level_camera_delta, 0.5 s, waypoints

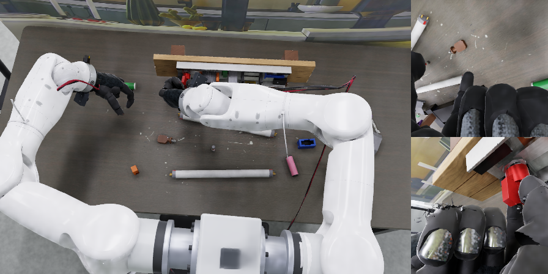R -46 1026 541, 36 63 69, 92 -38 -13, 7, tips 15 -150 195, 11 -157 187, 2 -128 109, 15 -127 98, 24 -125 89. L -248 1067 476, 41 59 -70, 23 68 70, 48, tips -26 128 197, -16 185 192, -18 123 105, -6 123 92, 0 126 80. Camera 1253, 1 94 34, 100 -1 0

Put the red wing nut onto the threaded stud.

R499501502502501545493t499500500i500500500 L500500500500500500502t500500500i500500500r500500500
